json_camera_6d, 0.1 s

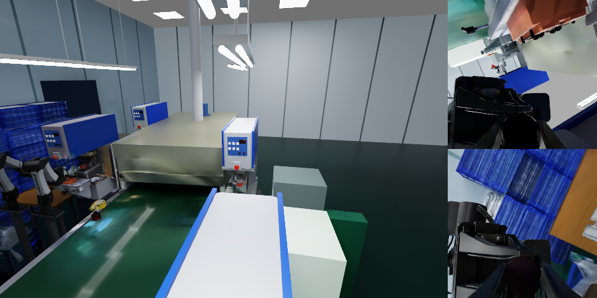R -1469 229 1891, -85 -9 51, 29 73 62, 27. L -1490 230 1892, 94 16 29, -14 -61 78, 27. Camera 1119, 0 -95 -31
{"right": {"position": [-1.469, 0.229, 1.891], "rotation": [0.430, -0.679, 0.595, 0.292, 0.728, 0.620], "gripper": 0.027}, "left": {"position": [-1.490, 0.230, 1.892], "rotation": [-0.305, 0.774, 0.555, -0.138, -0.612, 0.778], "gripper": 0.027}}

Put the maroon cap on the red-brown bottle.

{"right": {"position": [-1.469, 0.228, 1.891], "rotation": [0.429, -0.685, 0.588, 0.294, 0.722, 0.627], "gripper": 0.000}, "left": {"position": [-1.490, 0.231, 1.893], "rotation": [-0.313, 0.771, 0.555, -0.136, -0.614, 0.777], "gripper": 0.042}}
